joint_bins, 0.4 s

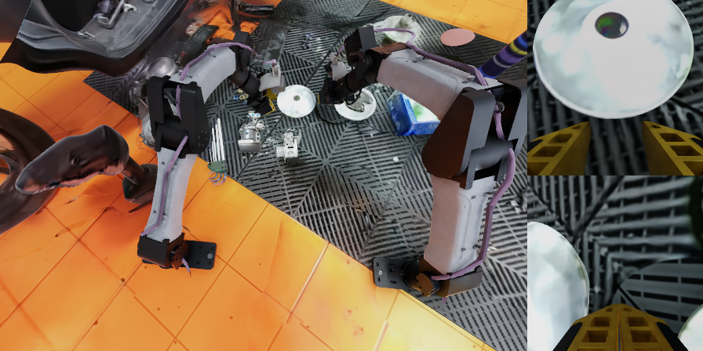R joints 18 143 119 -44 -17 8, 522 -84 18, 25 40 -88, 28 -90 -33, 0. L joints -13 155 135 -60 40 73, 511 87 10, 0 -65 -76, -100 0 0, 45. Camera 73 59 560, 29 6 -95, 8 -100 -4

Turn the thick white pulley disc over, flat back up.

131 129 132 126 129 130 0 124 129 139 124 128 123 120
